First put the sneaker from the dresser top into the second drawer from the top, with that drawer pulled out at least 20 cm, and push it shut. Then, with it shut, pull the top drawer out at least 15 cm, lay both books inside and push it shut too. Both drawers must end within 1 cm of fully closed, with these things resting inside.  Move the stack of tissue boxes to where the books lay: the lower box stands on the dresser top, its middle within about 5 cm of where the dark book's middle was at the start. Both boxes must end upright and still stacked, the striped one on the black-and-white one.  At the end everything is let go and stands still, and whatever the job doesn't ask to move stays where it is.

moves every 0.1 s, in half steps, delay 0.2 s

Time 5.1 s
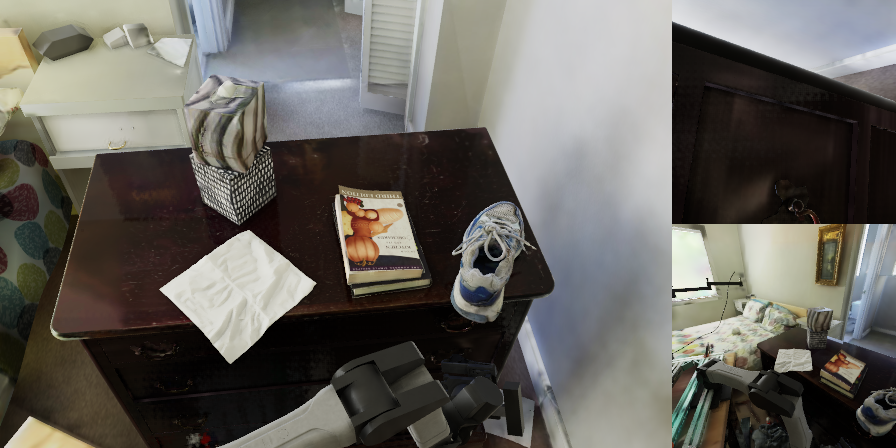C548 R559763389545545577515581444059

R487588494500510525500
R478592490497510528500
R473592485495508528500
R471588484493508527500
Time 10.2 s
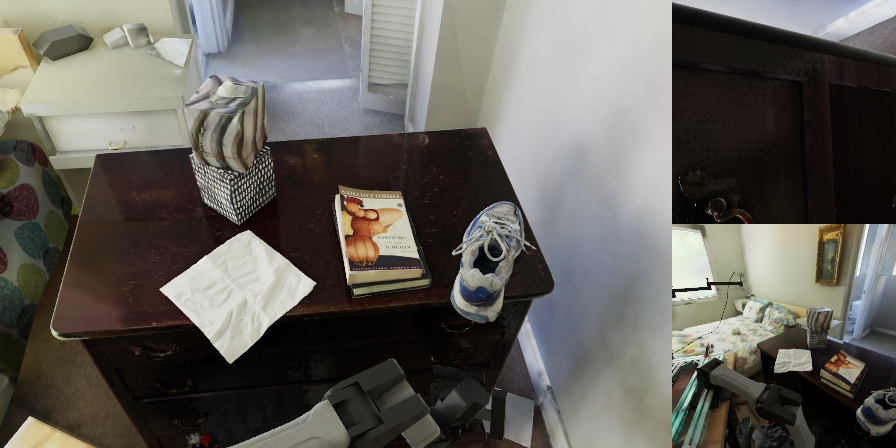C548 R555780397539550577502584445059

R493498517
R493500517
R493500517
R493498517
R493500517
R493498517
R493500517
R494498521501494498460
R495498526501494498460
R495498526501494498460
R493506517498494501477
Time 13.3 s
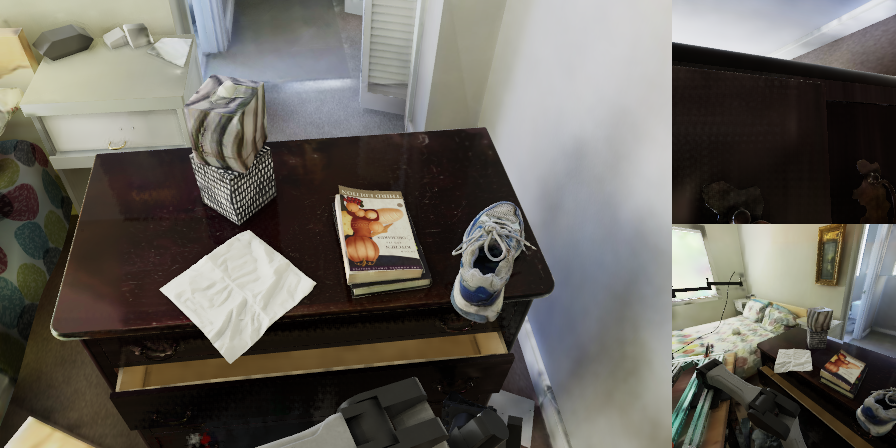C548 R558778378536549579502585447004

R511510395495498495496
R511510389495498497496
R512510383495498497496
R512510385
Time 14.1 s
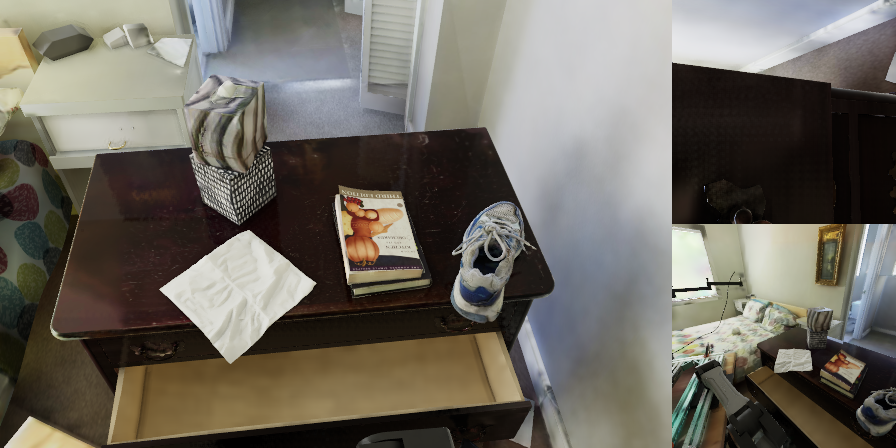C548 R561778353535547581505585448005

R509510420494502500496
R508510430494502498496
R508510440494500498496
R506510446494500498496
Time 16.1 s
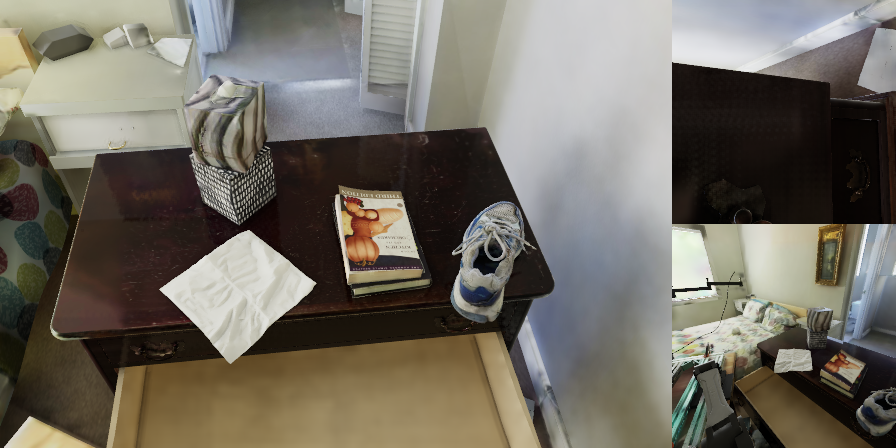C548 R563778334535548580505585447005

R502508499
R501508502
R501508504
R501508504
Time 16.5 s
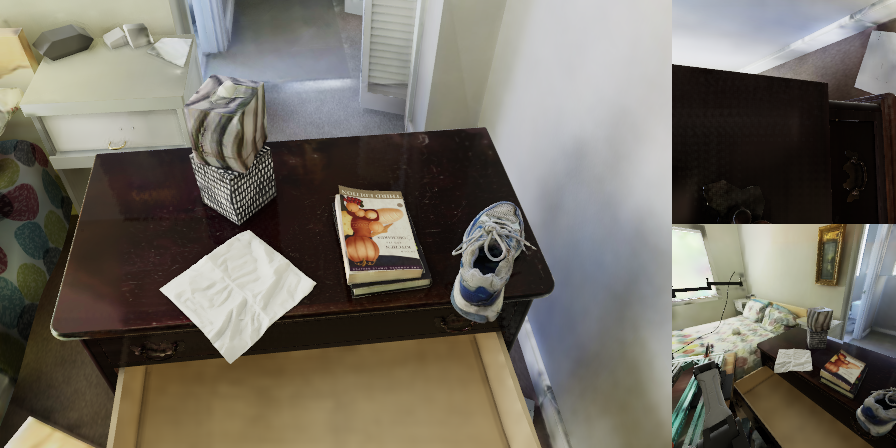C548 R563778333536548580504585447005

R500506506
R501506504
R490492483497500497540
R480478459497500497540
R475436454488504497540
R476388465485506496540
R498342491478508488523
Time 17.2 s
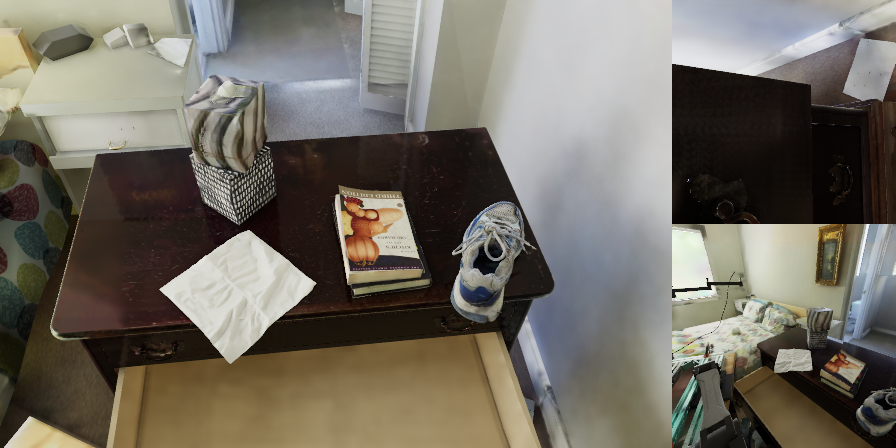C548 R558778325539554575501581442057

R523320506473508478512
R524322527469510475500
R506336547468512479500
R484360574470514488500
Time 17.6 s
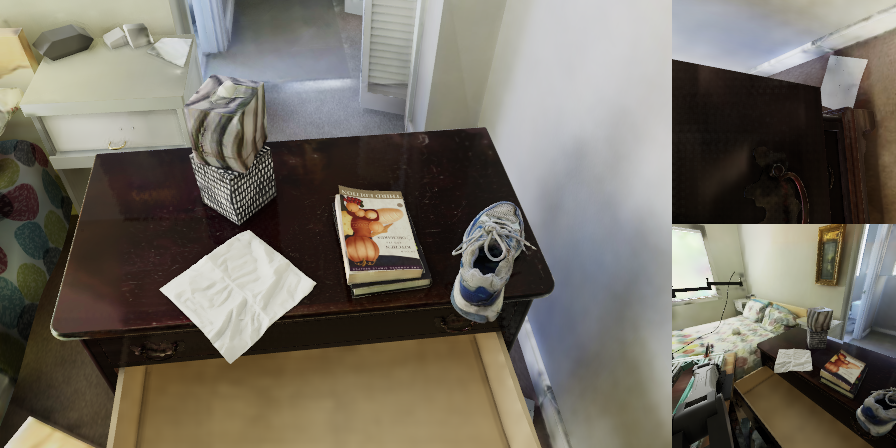C548 R561755321548560564504572431075

R472378592472516495500
R468388603474518497500
R465390607476522498500
R460392603478524498500
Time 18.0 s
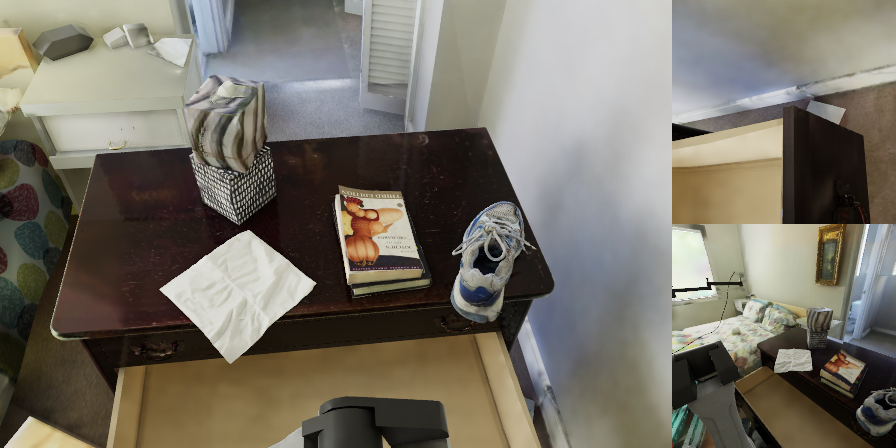C548 R562734332557565550508556417075

R453398599477526502500
R442408592476528506500
R436418586475528510500
R439420583473528509500
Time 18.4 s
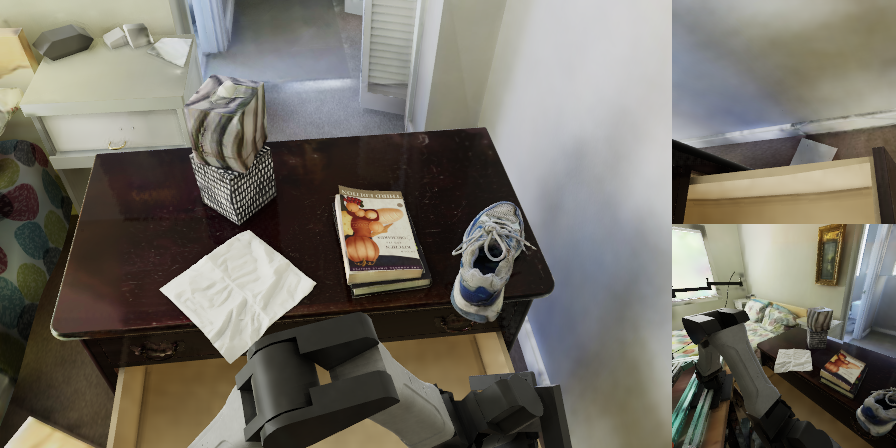C548 R561712351569564534507540409075

R445410581471528507500
R447404581472528505500
R445404581470528502500
R448428571472526505500
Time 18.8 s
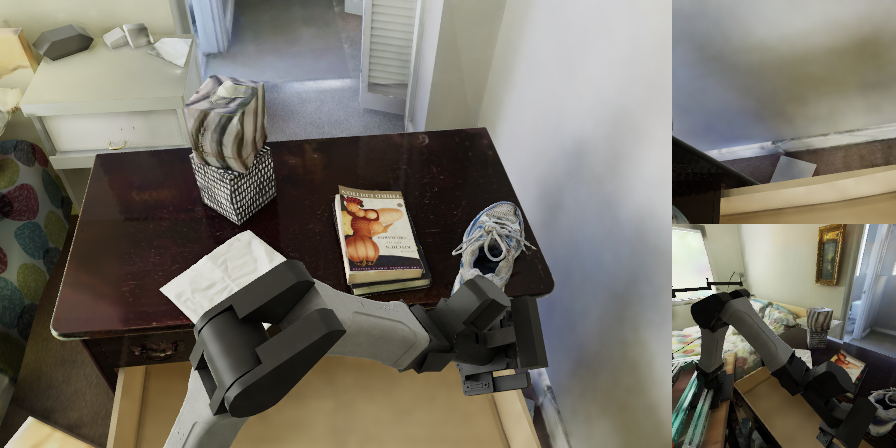C548 R559695368575563517500526403075

R451458559473524507500
R454496548472522513500
R454542525472518519500
R454566519471516523500
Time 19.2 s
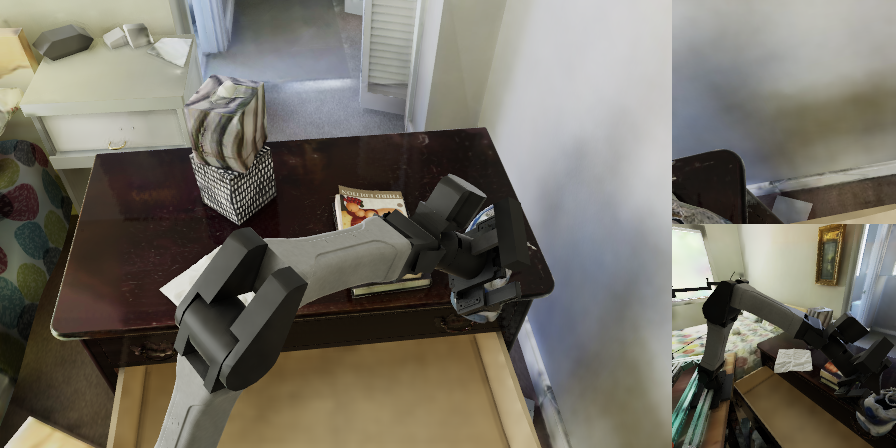C548 R560677382583556505493519402075

R453566521475512522500
R461552529481510518500
R460540533486506515500
R461538529488504513500
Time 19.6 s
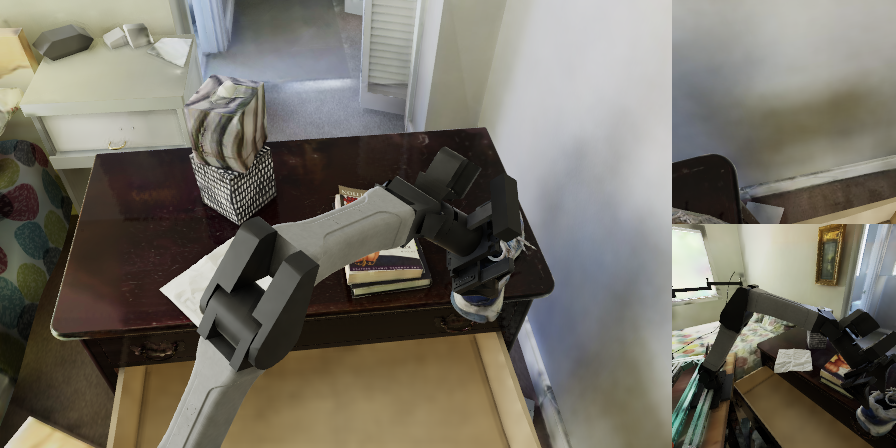C548 R560680385581558494487509401075

R462538525490504514500
R463542523490502514500
R463544523492502514500
R460544525492500514500
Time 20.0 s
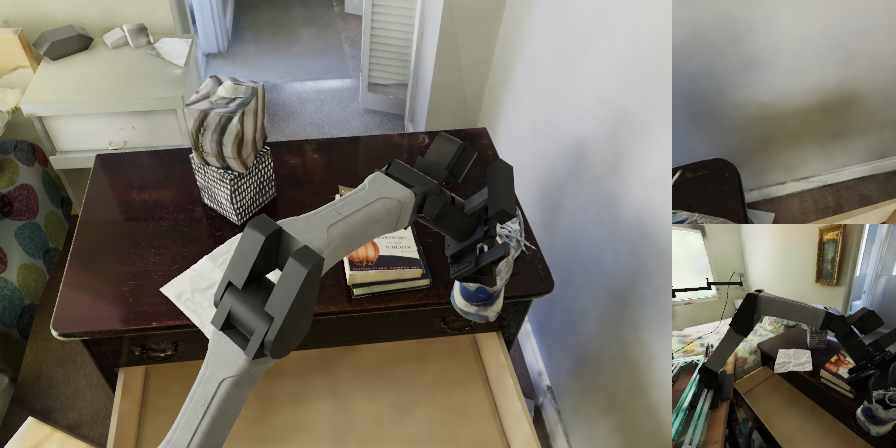C548 R561679388582557489483505402075

R461544529492500514500
R460542525494500513500
R460544518494498513500
R460544512496498515500
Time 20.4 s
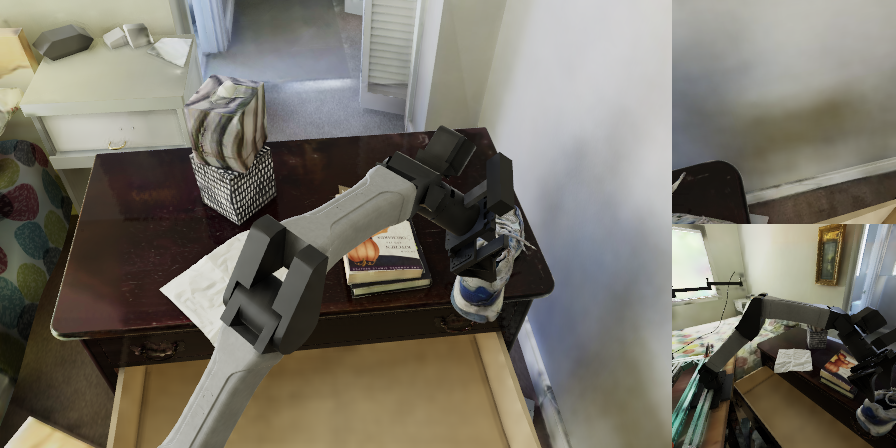C548 R561679391582556487482503402075

R461544513496498515500
R461544513498498516500
R463542515498498514500
R467538514499496512500
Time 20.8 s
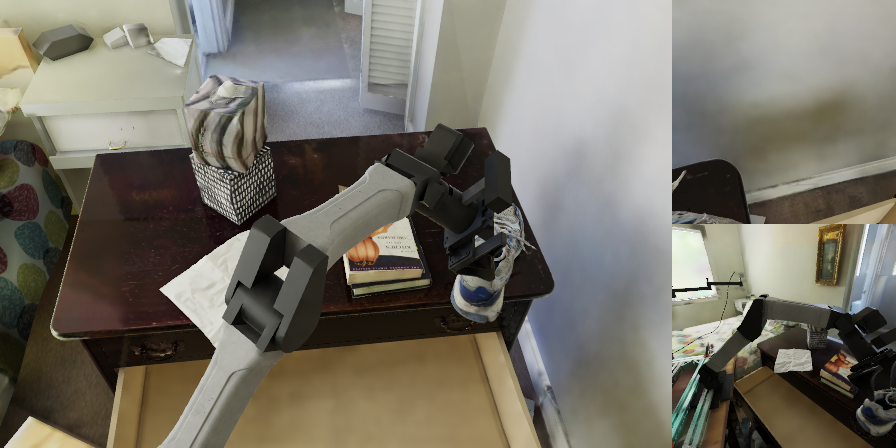C548 R560679390581557486482502402075

R476530512499496510500
R486522507500496508500
R494518500500498506500
R496514499
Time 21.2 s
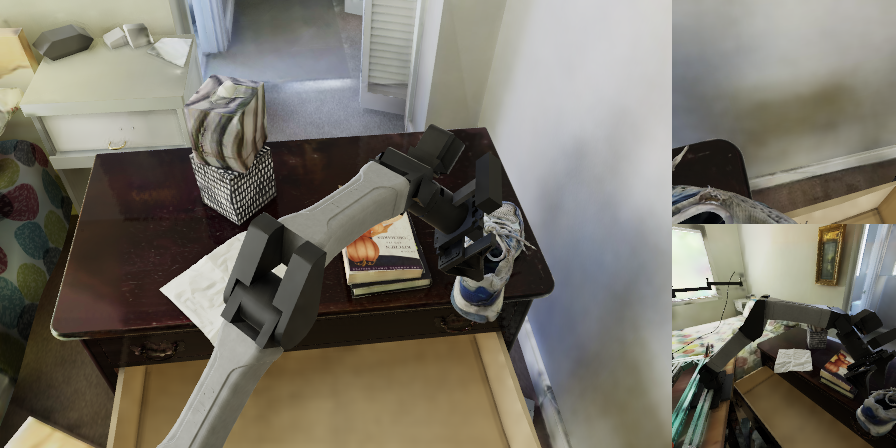C548 R556682392579559486482501402075

R499510498
R501506498
hold
R502496501
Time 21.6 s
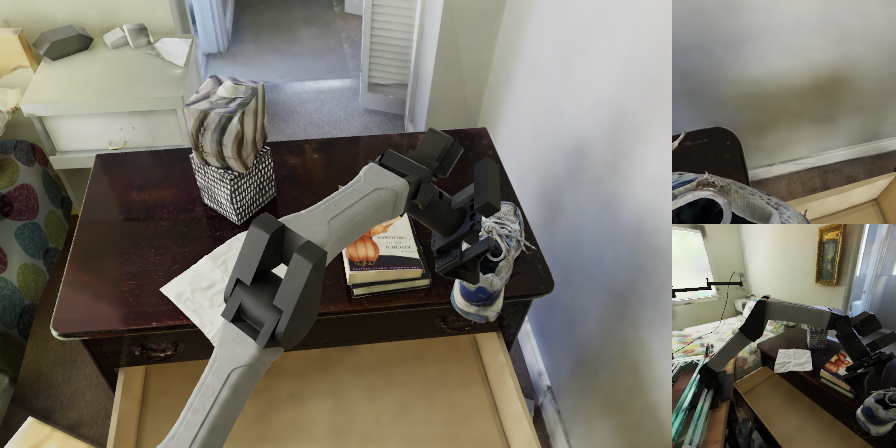C548 R555685392578561486483500401075

R502496501
R502496501
R504494501
R504492501
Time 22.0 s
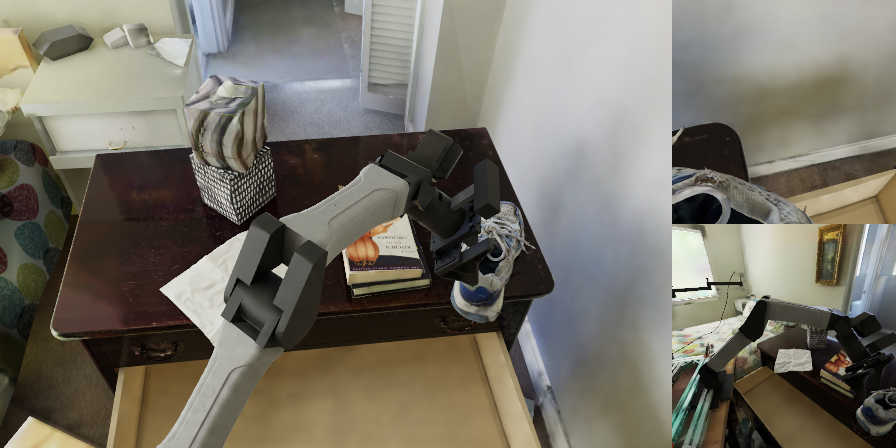C548 R555685392578561486483500401075

R503492503
R503494503
R503492503
R503494503
R503494503
R503494503
R503494503
R513508499501502498500
R524522496500504500500
R528532495
R533540492498506501500
R529534491498506501500
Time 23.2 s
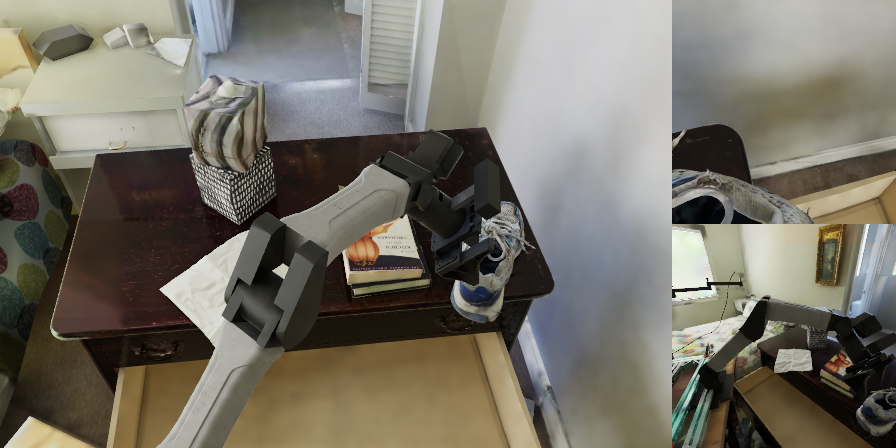C548 R557688392578561486482500402075

R522518495
R516510496
R515506498
R519510497500502500500
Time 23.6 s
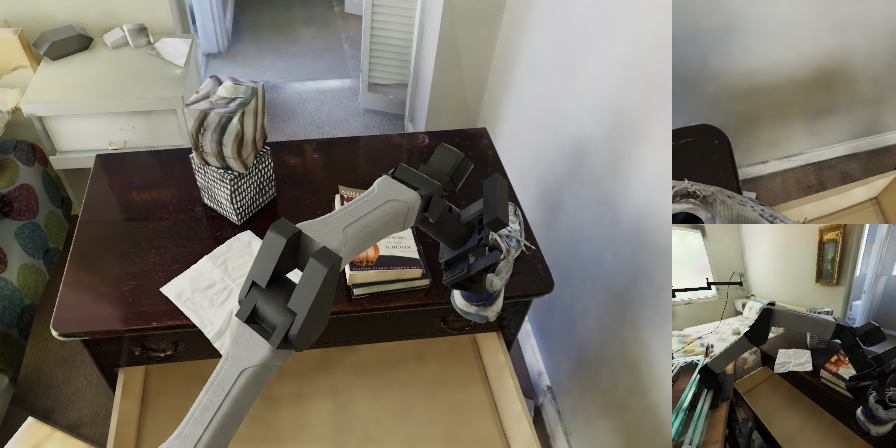C548 R559692391577562484481499402075

R522514495
R520518495
R516518494498502501500
R513512497
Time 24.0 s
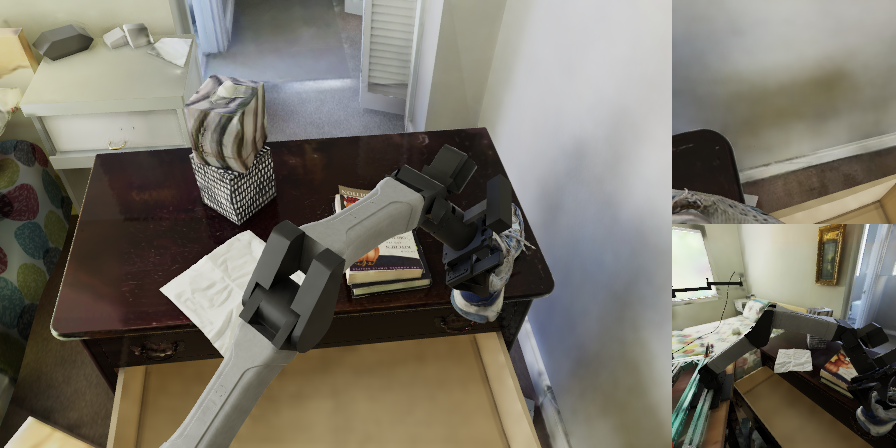C548 R561693391577562483479499402075

R509506498
R505504497
R505502497
R505502497
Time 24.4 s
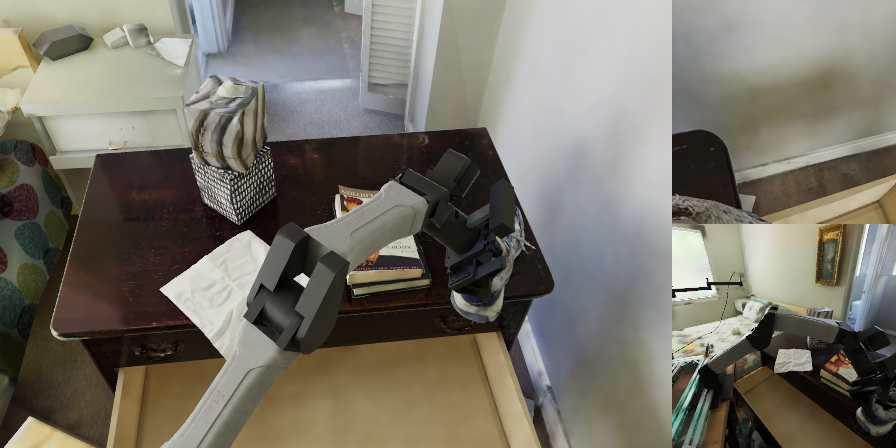C548 R562694391577562483479499402075

R505502495
R505502497
R505504497
R503504497
R499502498
hold
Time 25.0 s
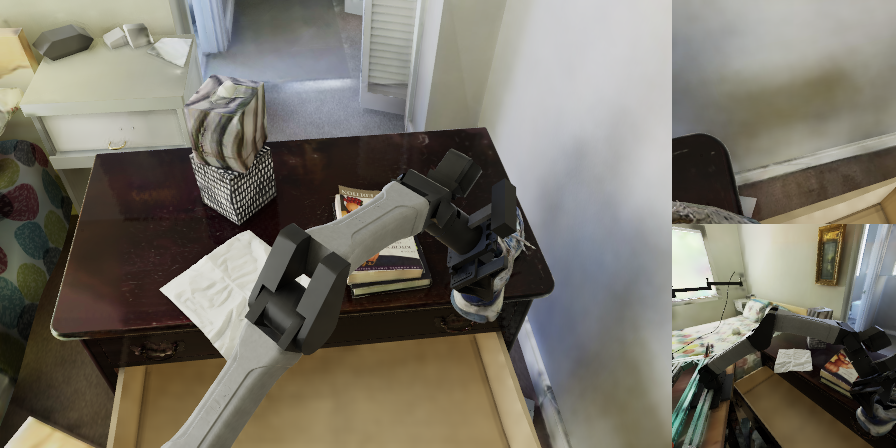C548 R563694391577561483479499402075

hold
hold
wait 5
R498502499499500502460
R498502499499500502460
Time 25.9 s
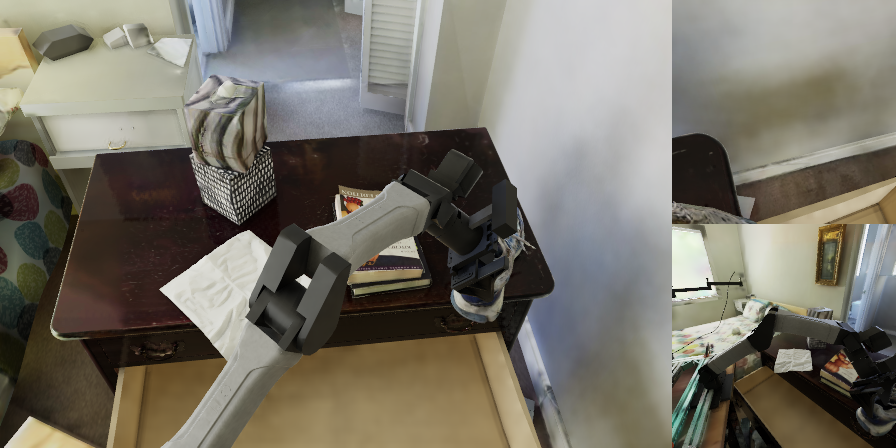C548 R563694391577562482479498402067

R500502500500500500460
R498502499500500500460
R501502498500502500463
R501502498500502500463
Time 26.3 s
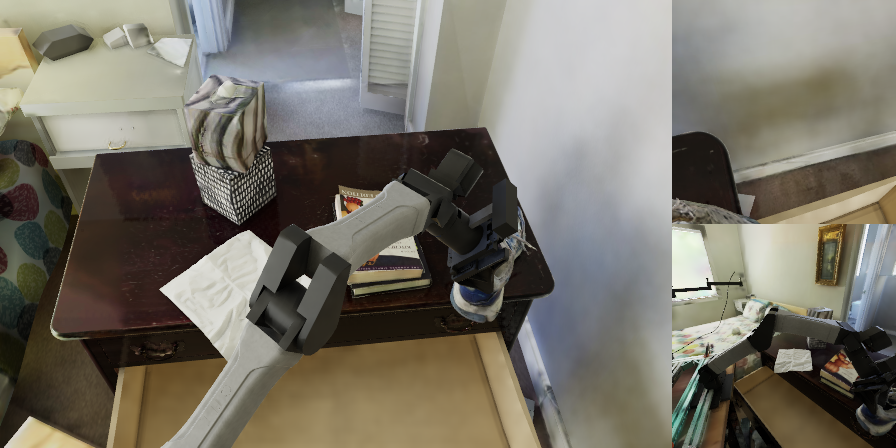C548 R563694391577562483479498402038

R500476492500502500463
R500448484
R498414468
R498384452499504496467
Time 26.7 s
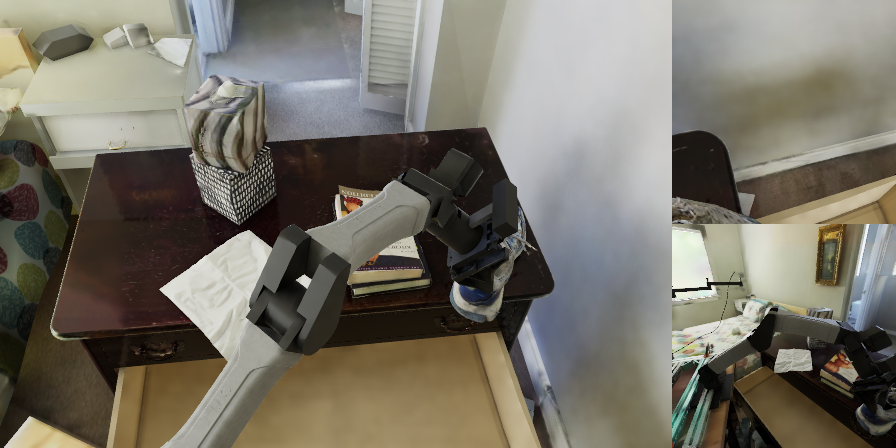C548 R562694391576563484480498402034

R504366431502492494469
R506370438502492492469
R509352428506482487470
R521360444513470481490
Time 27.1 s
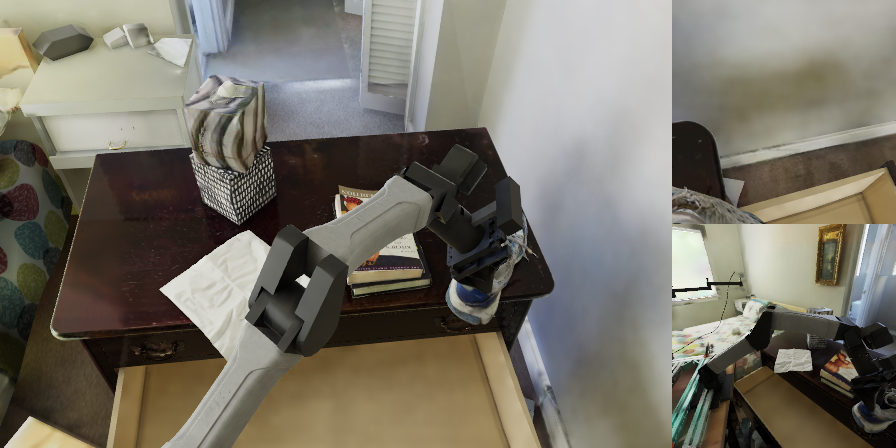C548 R560689383572567482484491402031

R520374458518456480490
R529380477525446478490
R539382494528442472490
R540384504530440471490
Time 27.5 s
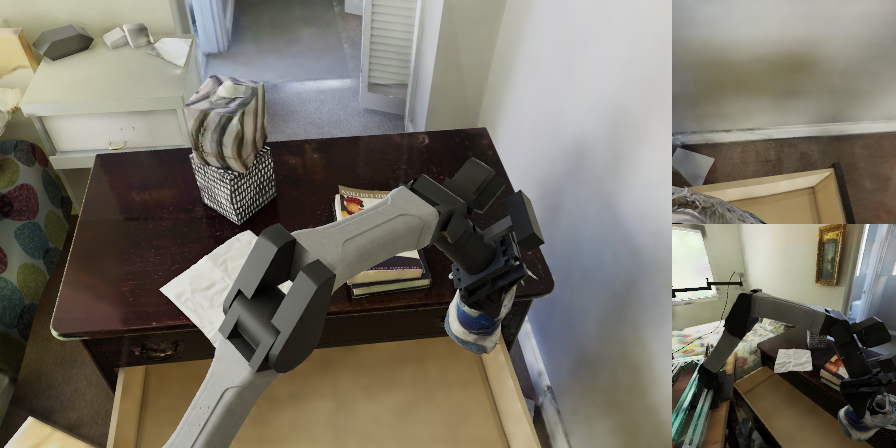C548 R559684368569572491502486401031

R537384510529438470490
R531386515529436470490
R527388515529434470490
R523392516527434470490
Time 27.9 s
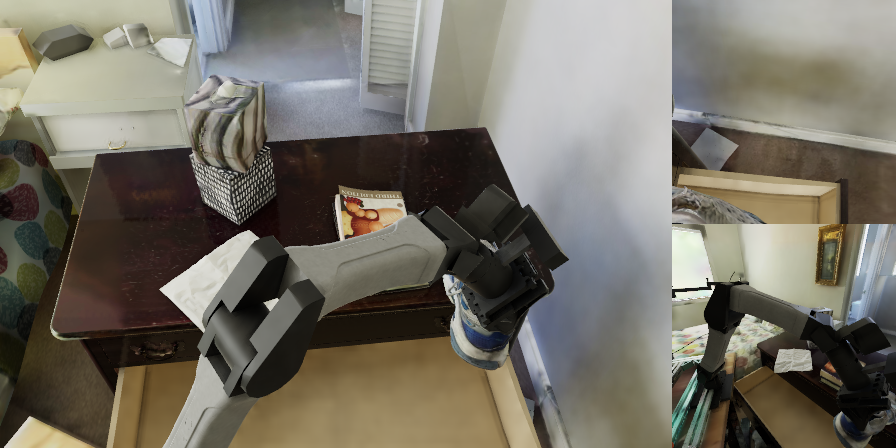C548 R561683363566574513528492404031

R518394517524434471490
R514396518524434471490
R509398519524434473490
R506398518524434473490
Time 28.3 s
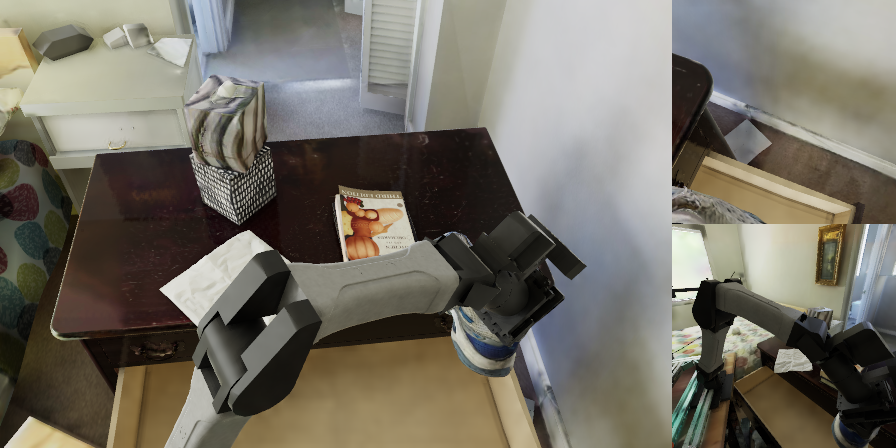C548 R562682361560574531550496413031

R504400518521434475490
R500402516521434477490
R500406516518434478490
R498416516518434480490
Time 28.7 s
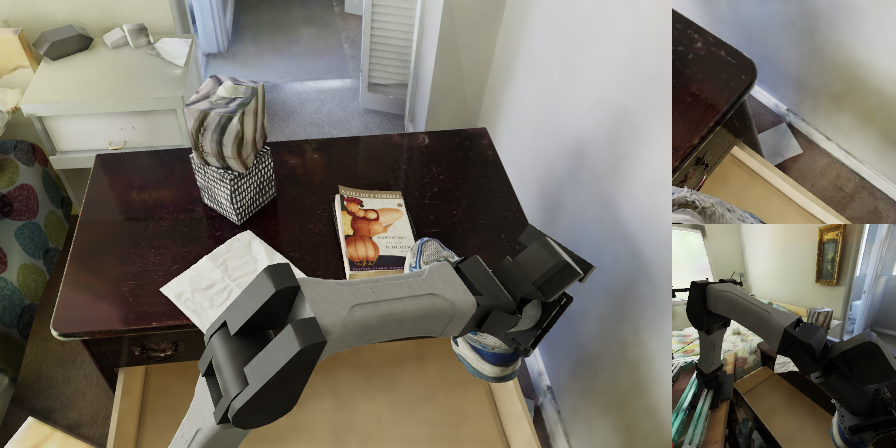C548 R563679359548570553574500433031

R494438513516434486490
R489462510513434491490
R482478506509434496490
R476486504509434498490
